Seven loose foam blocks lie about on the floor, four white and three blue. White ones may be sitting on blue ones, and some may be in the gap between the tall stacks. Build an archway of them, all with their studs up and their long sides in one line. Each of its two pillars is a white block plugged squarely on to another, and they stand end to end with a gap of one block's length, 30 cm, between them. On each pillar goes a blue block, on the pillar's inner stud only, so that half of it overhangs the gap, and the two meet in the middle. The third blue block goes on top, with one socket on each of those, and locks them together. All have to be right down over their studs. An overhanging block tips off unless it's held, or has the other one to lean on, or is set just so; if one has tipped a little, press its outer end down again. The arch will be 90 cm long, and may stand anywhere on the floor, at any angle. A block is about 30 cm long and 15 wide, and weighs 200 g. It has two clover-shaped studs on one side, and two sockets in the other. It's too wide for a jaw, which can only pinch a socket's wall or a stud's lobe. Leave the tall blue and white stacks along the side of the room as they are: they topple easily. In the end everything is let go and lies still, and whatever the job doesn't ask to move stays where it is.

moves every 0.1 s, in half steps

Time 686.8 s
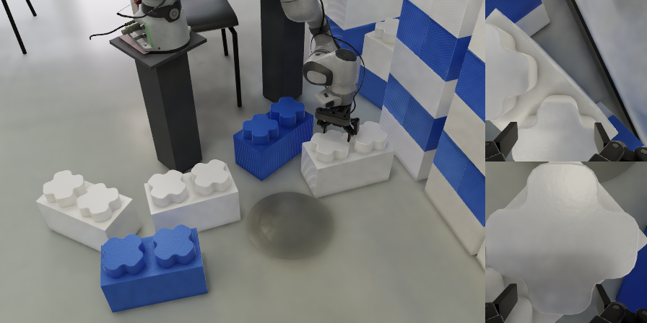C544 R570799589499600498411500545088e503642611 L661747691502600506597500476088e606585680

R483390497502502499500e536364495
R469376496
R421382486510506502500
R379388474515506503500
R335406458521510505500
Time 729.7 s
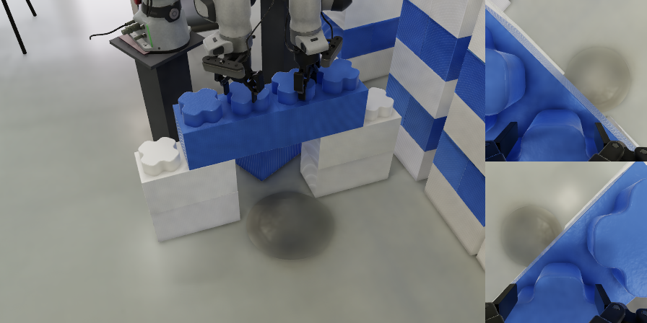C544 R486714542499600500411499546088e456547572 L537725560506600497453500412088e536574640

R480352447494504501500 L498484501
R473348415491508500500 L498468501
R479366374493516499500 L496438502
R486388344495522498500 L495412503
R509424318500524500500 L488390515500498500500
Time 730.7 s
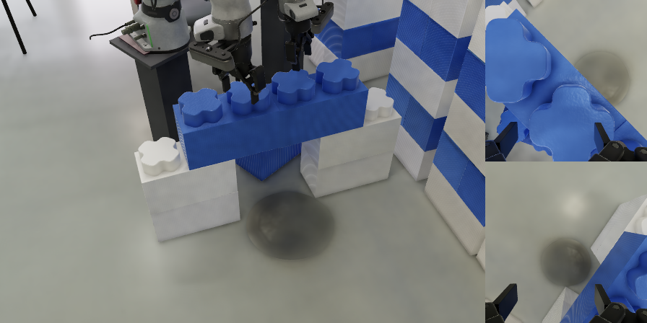C544 R489681492502600497424504565088e445541577 L532703570515599496454504411088e530557654

R532538378506510508500 L439480686485490488500
R524532407506506508500 L439502690484490495500
R513526437505504506500 L444538681485490501500
R508520458503502505500 L451564668488488506500
R503518474 L456600643489482510500
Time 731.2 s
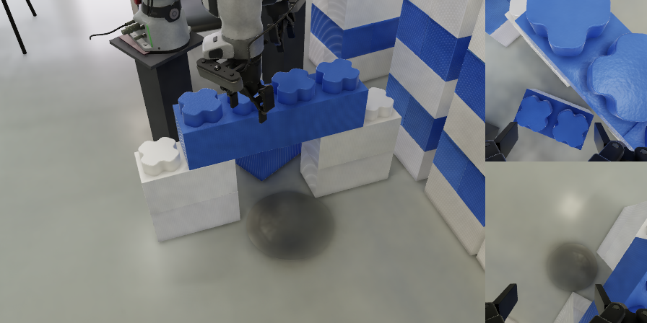C544 R493683480500600499426501567088e453547568 L522708602522597491457501410088e519550665

R500516482 L459626622492478511500
R499516485 L465654594496472513500
R499516485 L472676573497470513500
R499516485 L478694554504466516500
R501512488 L481704541507464519500
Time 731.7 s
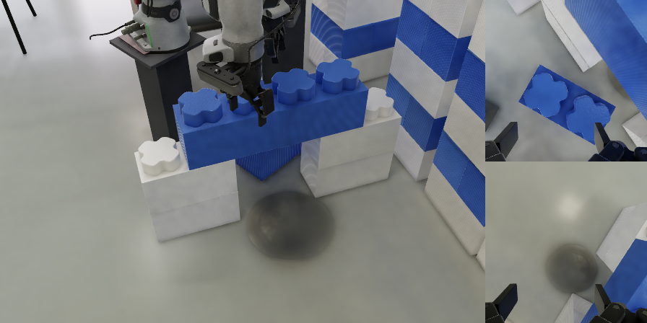C544 R492685479499600500427500568088e454548567 L518733621517598495471500404088e504567654

R504508494 L476710532509462522500
R504502500 L472712530511462526500
R504498503 L472702530505462527500
R502496504 L471692531498464528500
R499496503 L472666523493470522500
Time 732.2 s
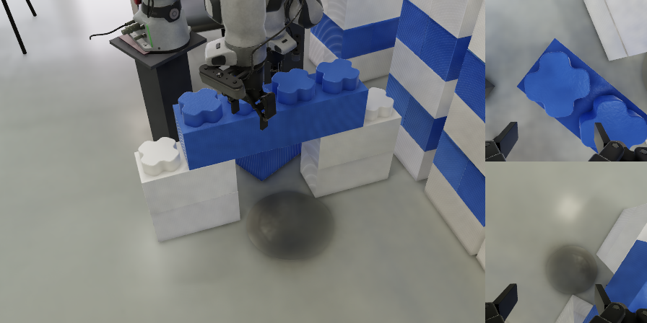C544 R493686478498600500426499568088e455549566 L517766629507600504488504401088e506597637

R497496504 L471644519491476518500
R497496504 L472610507491484513500
R497496504 L473582496490488512500
R500496504 L476550488491488509500
R500496504 L479528486493490508500
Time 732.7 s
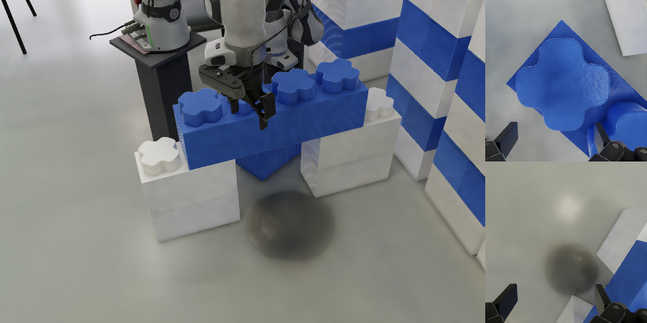C544 R493686478498600500426499568088e455549566 L516783633503600502493502400088e506616634

R500496504 L480514488495490507500
R500496504 L481506489495490507500
R500498504 L483504493495490507500
R499498503 L482504496496490506500
R497500504 L486504498496492506500
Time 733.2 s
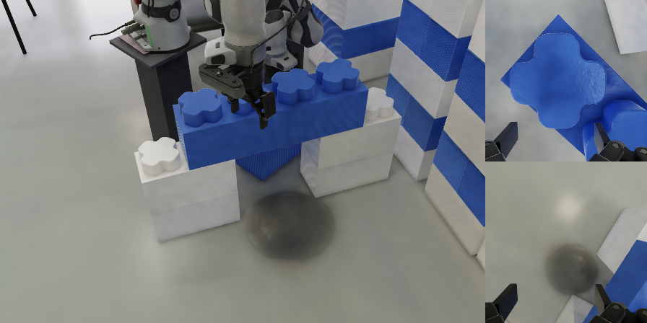C544 R493685478499600500426499568088e455549566 L514784631501600501495501400088e506617634

R497500504 L491504500497494504500
R497500504 L497504499
hold
hold
hold
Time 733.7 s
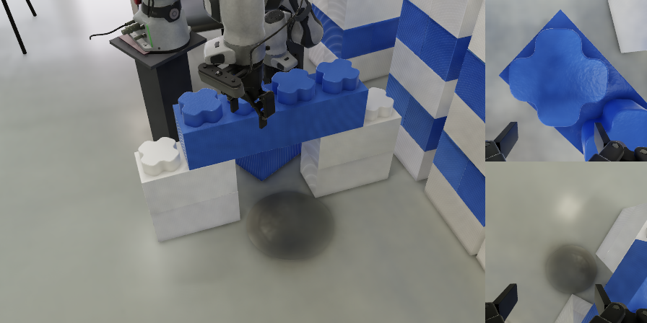C544 R493685478499600500427499568088e455549566 L513785631499600499497499400088e507619634

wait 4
L498512496
L498526492
L499546494
L501564497
L504576503
L504584504
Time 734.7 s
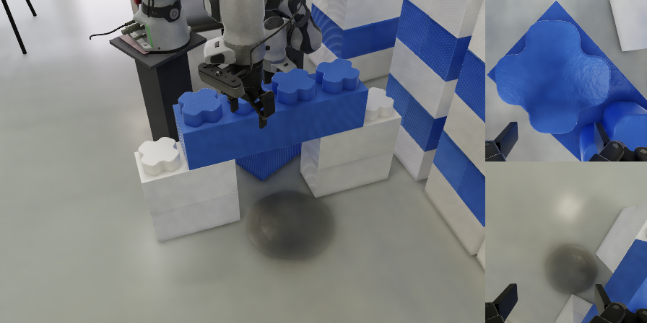C544 R493685478499600500427499568088e455549566 L513792630499600498498498400088e508625635

L505576506
L506566508e522558504
L507546505e519538502
L506528504504504498500
L504514500504504498500
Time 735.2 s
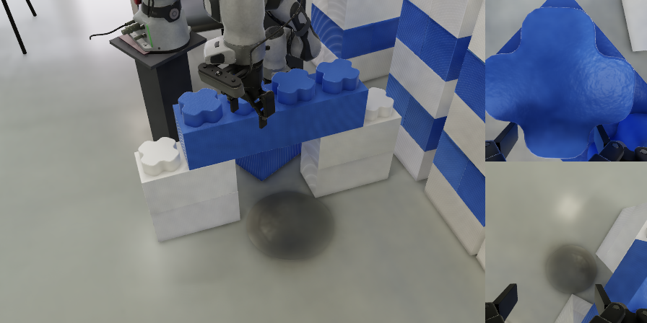C544 R493685478499600500427499568088e455549566 L513800632499600498499498400088e510634636

L505506497504506498500
L505504497505506497500
L505504502505506497500
L504502500
hold
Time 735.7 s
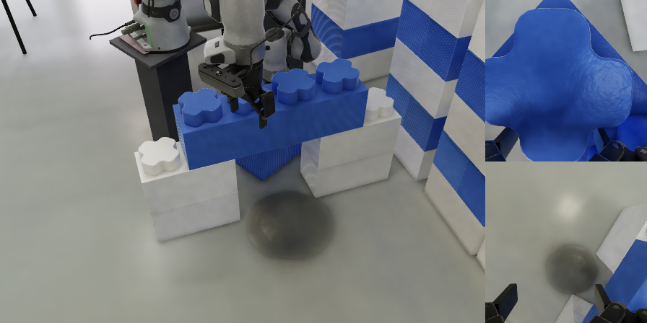C544 R493685478499600500426499568088e455549566 L513801631499600500497500400088e511634635

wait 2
L499496503
L498496501
L498496501
L500496500
L500496500
L501496502
L501496502
L502498504
L502498504
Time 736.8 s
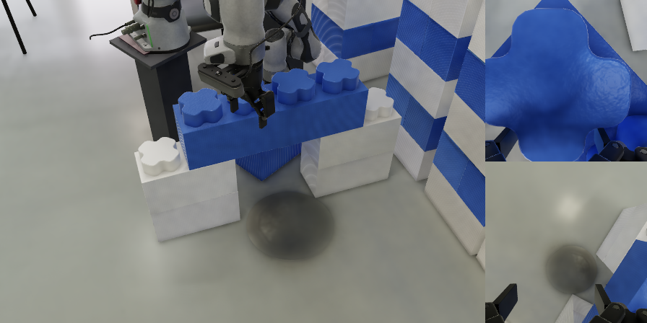C544 R493685478499600500426499568088e455549566 L513801631499600500497500400088e511634635

L502498504500500500460
L501498502500500500460
L500498500500500500460
L500498500500500500460
L500500500500500500460
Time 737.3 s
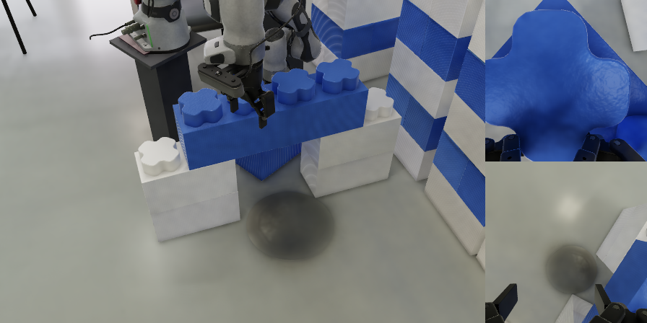C544 R493685478499600500426499568088e455549566 L513801632500600500497500400056e511634635

L500500500500500500460
L500500500500500500460
L500500500500500500460
L500500500500500500460
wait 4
L500486500
L500470500
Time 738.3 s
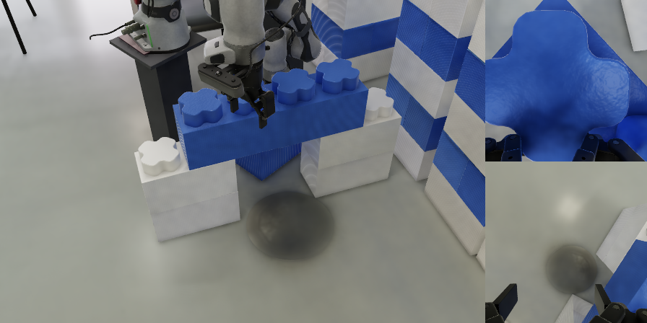C544 R493685478499600500426499568088e455549566 L513801632500600501497501400055e511632635

L495438503502504499490
L489408501505510497490
L480366505512524494490
L475332508517536489490
L485300510515540490490
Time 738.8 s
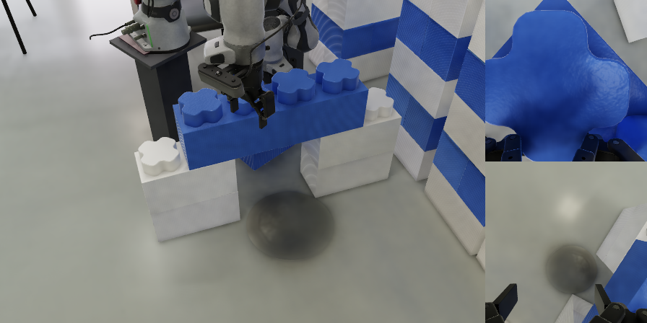C544 R493685478499600500426499568088e455549566 L510786633501600506486506401055e509616634

L495280512511540490490
L514272515504534496490
L529270517501530497490
L538272512499524498490
L538276505497520499490
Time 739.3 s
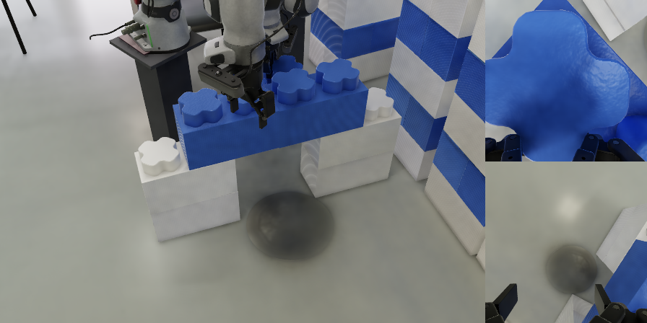C544 R493685478499600500426499568088e455549566 L512750634505599508467510406055e512580642

L534278496500516500490
L531278486500516500490
L528280479499514503490e616308685
L528280472498514501490e591332714
L525286474496512502490
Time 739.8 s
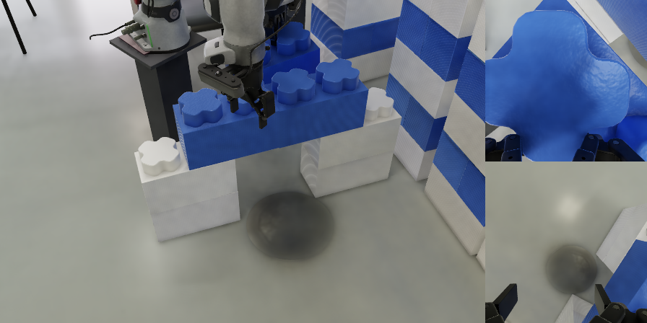C544 R493685478499600500426499568088e455549566 L517714631506599510460512409055e529548666

L518290478496512504490
L515290468490512507490
L512288458487512509490
L507296429483508511490
L501306405481506512490
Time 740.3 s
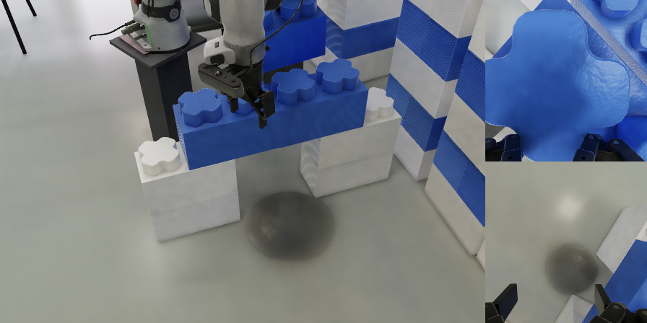C544 R493685478499600500426499568088e455549566 L520680625504600507455508411055e531534701

L493340362483502511490
L489372328485500510490
L481422299491500509490
L475466282495502507490
L472512285
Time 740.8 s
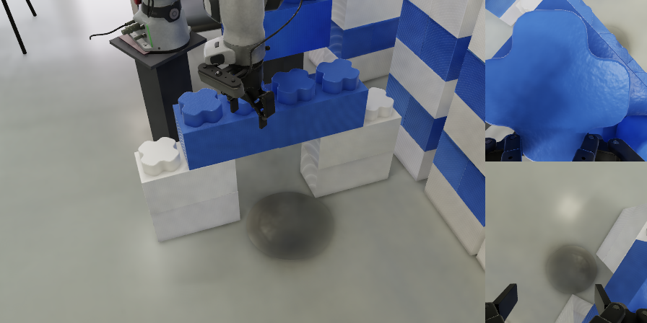C544 R493685478499600500426499568088e455549566 L519659599501600497454498411055e532534702

L469546294504502504490
L472566326506500504490
L475570353505500502490
L482562395
L486548424
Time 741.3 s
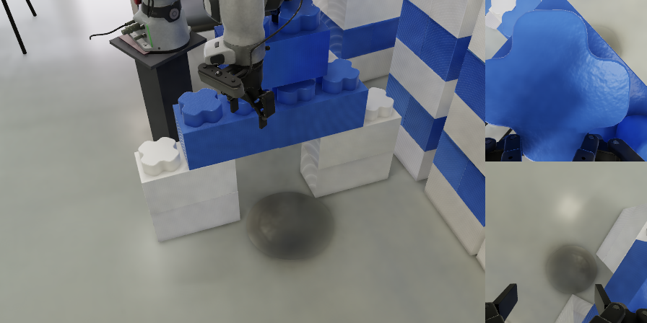C544 R493685478499600500426499568088e455549566 L516670578500600501452501412055e534541676

L488526446
L491508455
L491496460495496503490
L492492462494496501490
L492494466
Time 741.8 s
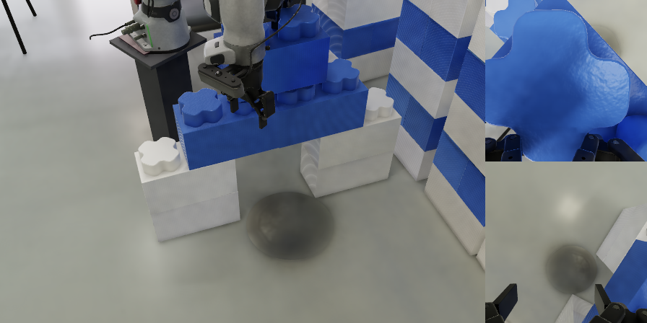C544 R493685478499600500426499568088e455549566 L515672574500600501453501412055e534543672

L493500477
L496504488
L498506496
L502504499
hold
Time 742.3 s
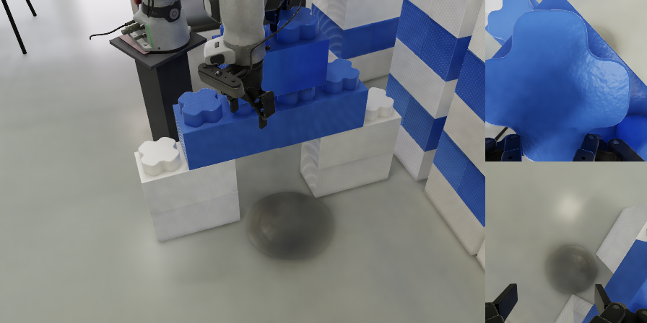C544 R493685478499600500426499568088e455549566 L514673571500600501454500411055e534544670

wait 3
L499498503
L499498503
L499498503
L499498503
L500498504
L500504500
L503512496500502500490
L501512497
L501512497
L501510497
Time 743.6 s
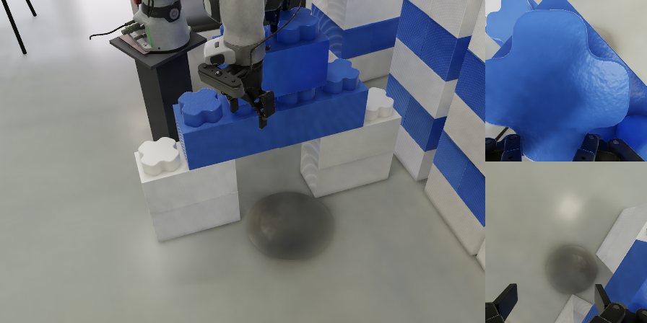C544 R493685478499600500426499568088e455549566 L514673571500600500453500412055e534544669

L501508497
L501518497
L501528497
L501540497
L501548497
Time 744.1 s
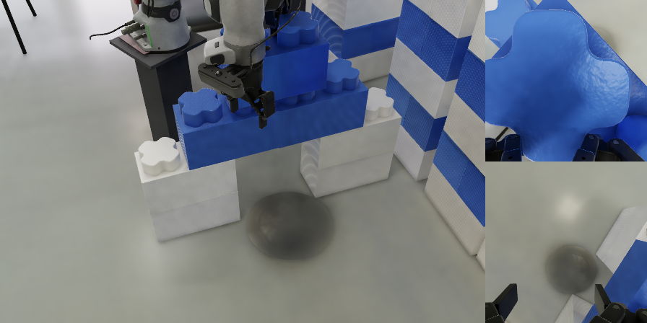C544 R493685478499600500426499568088e455549566 L515677571500600500453500412054e534545668

L501554497
L500554500
L499552503
L498546505
L501530506
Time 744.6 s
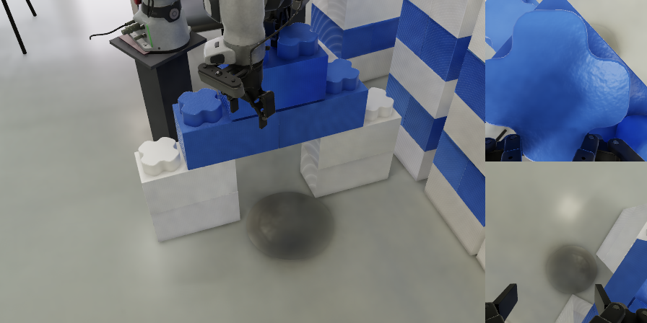C544 R493685478499600500426499568088e455549566 L515686571500600500452500412054e534549663

L501516506
L502506504
hold
hold
L500500504
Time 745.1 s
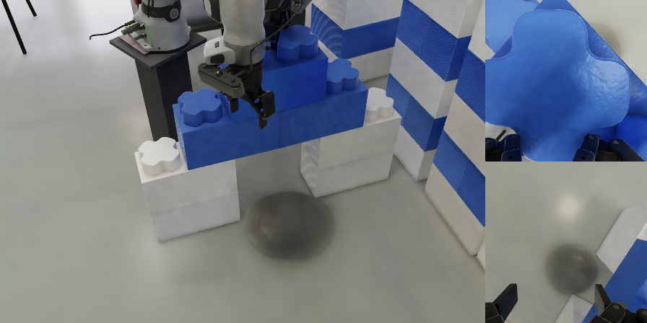C544 R493685478499600500426499568088e455549566 L515687571500600500452500412054e534549662

L500500504
L500498504
hold
L501496502
L501496502
L501496502
L501496502
L501498502
L498500501
L498502501500500500533
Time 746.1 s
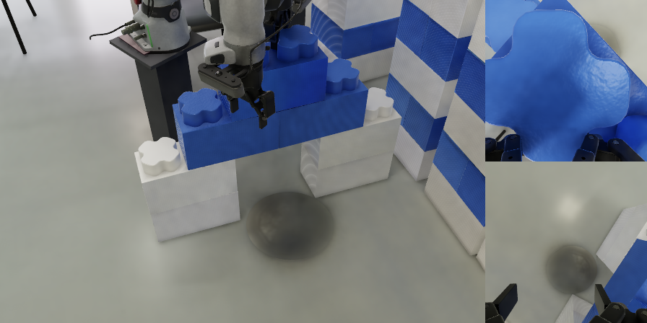C544 R493685478499600500426499568088e455549566 L515687571500600500453500412054e534549662

L498502501500500500533
L499502498500500500533
L500502500500500500526
L499504503502500499516
L499506503502500499507
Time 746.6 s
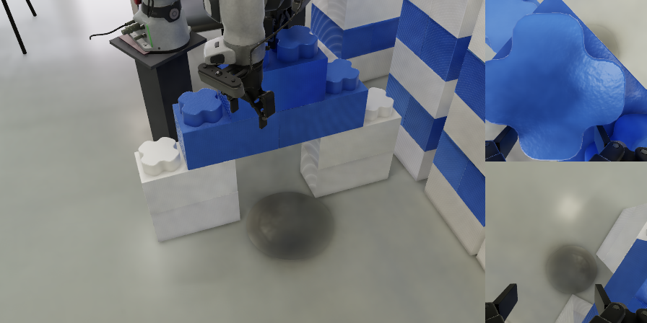C544 R493685478499600500426499568088e455549566 L514687571500600500453500412088e534549662

L499506503
L501506502
L500506500
L500504500
L499504498
L499504498
L499504498
L499488498
L499472498
L499444498
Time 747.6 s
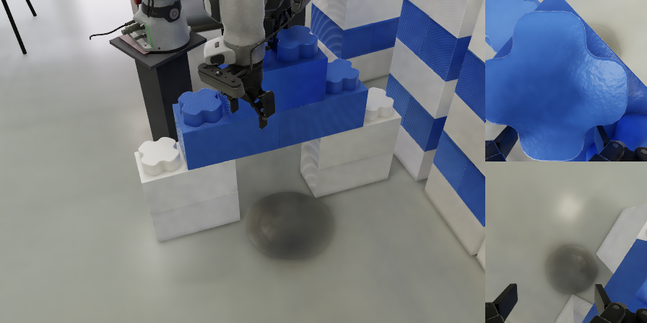C544 R493685478499600500426499568088e455549566 L514687571500600500453500412088e534548663

L499416498
L499386503
L496368504
L493366508
L492374511
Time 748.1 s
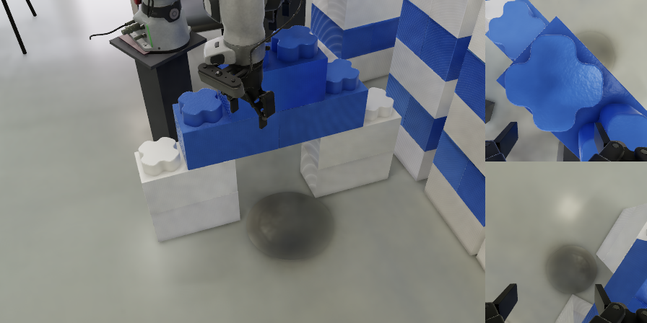C544 R493685478499600500426499568088e455549566 L515669570502600499454500411088e533544671

L493400513503502505500
L493426513504504507500
L493456513504504507500
L494476510505504506500
L493488508505504506500
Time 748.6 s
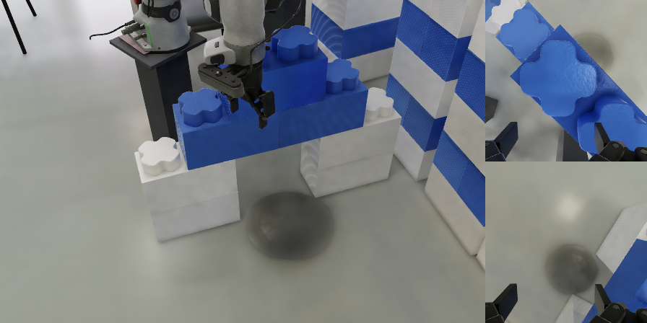C544 R493685478499600500426499568088e455549566 L515659570502600499454500411088e533541677

L493490508505504506500
L494490505504504507500
L493490504503504505500
L495490503503504505500
L496490502
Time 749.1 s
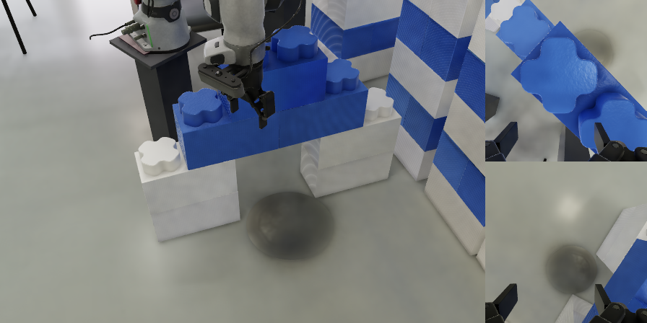C544 R493685478499600500426499568088e455549566 L514658571500600500453500412088e533541677

L498494501
hold
hold
hold
hold
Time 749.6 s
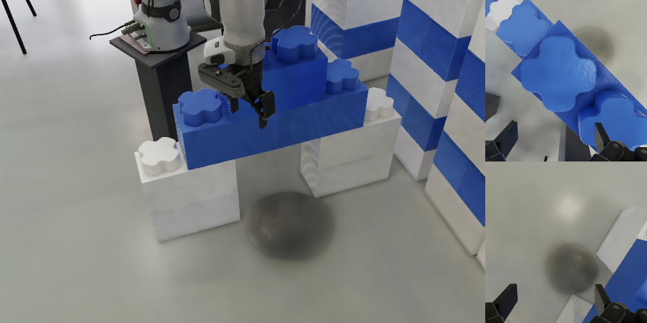C544 R493685478499600500426499568088e455549566 L514657571499600501452500412088e534540677

hold
hold
hold
hold
hold
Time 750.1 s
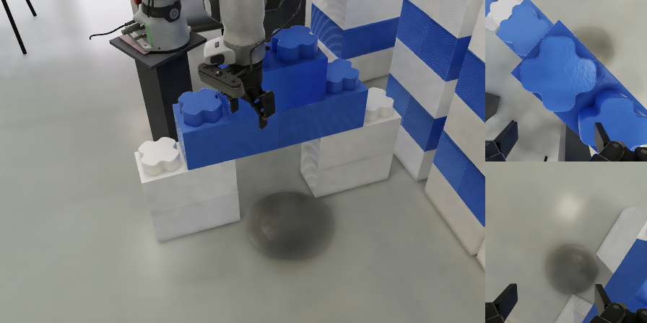C544 R493685478499600500426499568088e455549566 L514657571499600501452500412088e534540677

hold
hold
hold
hold
hold
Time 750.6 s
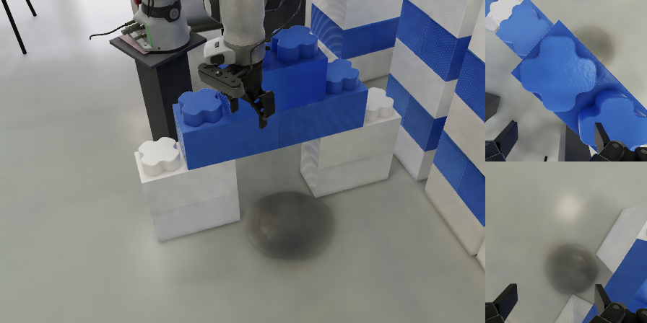C544 R493685478499600500426499568088e455549566 L514657571499600501452500412088e534540677

done
